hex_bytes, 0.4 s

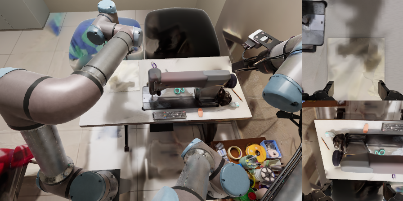R 357 463 388, -1 87 49, -100 2 -5, 88. L -189 697 664, 0 100 0, -100 0 -8, 80. Camera 889, 0 88 48, 100 0 0

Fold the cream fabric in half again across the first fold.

done
